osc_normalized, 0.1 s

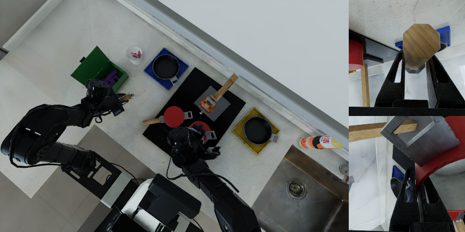R 354 8 160, 74 1 -67, -66 -11 -74, 4. L 288 341 103, 59 -14 -79, 44 88 18, 21. Camera 235 47 900, 14 9 -99, 56 -83 0

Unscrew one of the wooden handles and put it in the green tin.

[0.004, 0.029, 0.013, -0.072, -0.040, 0.031, 1.00, 0.016, 0.090, 0.001, -0.027, 0.017, 0.073, 1.00]
